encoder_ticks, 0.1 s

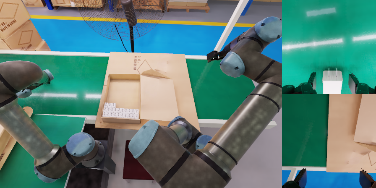R joints 45 -127 111 -96 -69 -42, 378 -359 417, 49 2 -87, -3 100 0, 88. L joints 130 -54 101 -158 -113 -314, 516 776 22, 50 -8 -86, 16 99 0, 58. Camera -193 14 945, 56 1 -83, 3 -100 1
2562,603,3308,961,1258,1575,88,3525,1439,3193,249,764,-1527,58

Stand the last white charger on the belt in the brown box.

2562,603,3308,961,1258,1575,88,3523,1443,3192,246,765,-1529,24
